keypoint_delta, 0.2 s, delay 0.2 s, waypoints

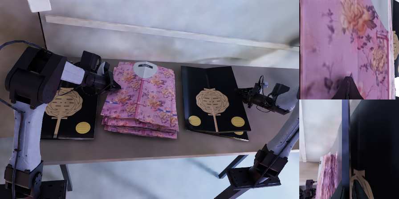R 572 682 756, -71 26 66, 34 94 0, 10. L -22 681 679, 76 53 37, 58 -82 -2, 0. Camera 755, 13 73 67, 98 -17 0

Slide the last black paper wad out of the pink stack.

R517515504498511493490493491 L501505497498506495498506493
